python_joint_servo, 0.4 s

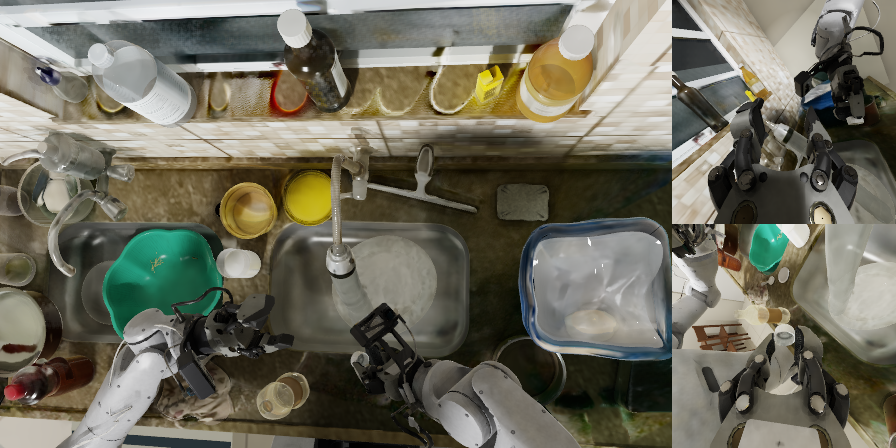R joints 79 -46 -69 -128 67 -11 30, 317 -71 240, 10 73 -67, 53 -61 -59, 27. L joints 61 -46 -66 -115 69 -33 25, 377 46 355, 17 -93 34, -74 -34 -57, 52. Camera 450 -194 1290, 9 16 -98, 3 -99 -16
right.servo_j([1.377, -0.795, -1.205, -2.237, 1.173, -0.186, 0.531])
right.gripper.move(0.027)
left.servo_j([1.056, -0.796, -1.150, -2.010, 1.203, -0.576, 0.443])
left.gripper.move(0.052)

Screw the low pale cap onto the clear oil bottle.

right.servo_j([1.325, -0.747, -1.142, -2.157, 1.167, -0.335, 0.545])
right.gripper.move(0.016)
left.servo_j([1.095, -0.787, -1.116, -1.965, 1.376, -0.585, 0.670])
